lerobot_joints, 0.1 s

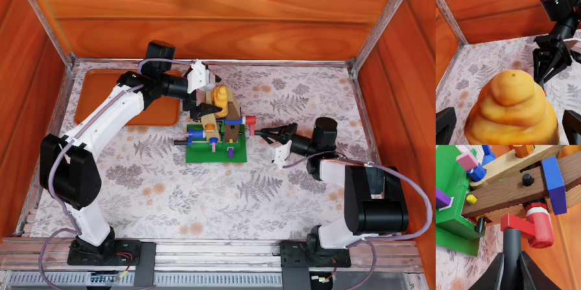R joints 2 88 29 34 -57 -91, 340 -161 141, 48 84 -24, 42 2 91, 14. L joints -25 102 91 -27 51 44, 375 -10 286, 12 -91 -40, -98 -4 -19, 86. Camera -146 5 957, 48 -2 -88, 0 -100 3
{"right_j1.pos": 2.0, "right_j2.pos": 88.3, "right_j3.pos": 29.0, "right_j4.pos": 33.7, "right_j5.pos": -57.3, "right_j6.pos": -91.4, "right_grip.pos": 16, "left_j1.pos": -25.2, "left_j2.pos": 102.1, "left_j3.pos": 90.9, "left_j4.pos": -27.2, "left_j5.pos": 50.7, "left_j6.pos": 44.1, "left_grip.pos": 94}

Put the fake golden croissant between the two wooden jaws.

{"right_j1.pos": 1.6, "right_j2.pos": 88.2, "right_j3.pos": 29.4, "right_j4.pos": 33.3, "right_j5.pos": -57.8, "right_j6.pos": -91.7, "right_grip.pos": 0, "left_j1.pos": -21.2, "left_j2.pos": 98.9, "left_j3.pos": 90.9, "left_j4.pos": -34.1, "left_j5.pos": 54.1, "left_j6.pos": 48.6, "left_grip.pos": 95}
